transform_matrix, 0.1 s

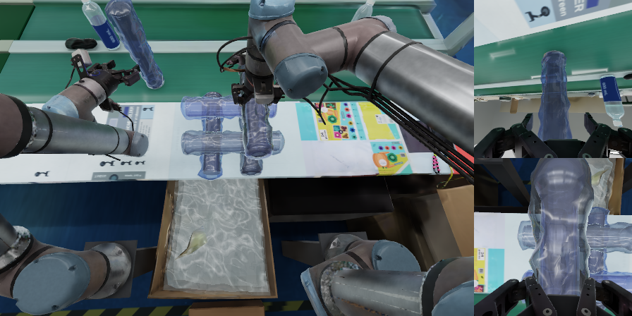R 449 -88 208, 1 0 -100, 0 100 0, 62. L 662 351 173, 91 -24 -34, 26 97 0, 88. Camera 76 -8 743, 36 -4 -93, -3 -100 3
right matrix: -1.000 -0.001 0.005 0.449 -0.001 1.000 -0.002 -0.088 -0.005 -0.002 -1.000 0.208; gripper: 0.062
left matrix: -0.331 0.261 0.907 0.662 0.090 0.965 -0.245 0.351 -0.939 0.000 -0.343 0.173; gripper: 0.088

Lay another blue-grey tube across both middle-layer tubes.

right matrix: -1.000 -0.002 0.004 0.448 -0.002 1.000 -0.005 -0.089 -0.004 -0.006 -1.000 0.205; gripper: 0.021
left matrix: -0.330 0.261 0.907 0.668 0.089 0.965 -0.245 0.349 -0.940 0.000 -0.342 0.172
